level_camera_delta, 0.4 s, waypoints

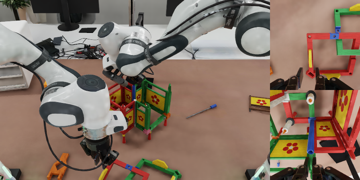R 20 605 895, 33 87 37, -74 -1 68, 7. L -111 678 502, 0 100 8, 90 4 -44, 25. Camera 817, 0 59 81, 100 -1 0

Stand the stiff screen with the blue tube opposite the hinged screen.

R500502499500501500493 L501500500499501500501
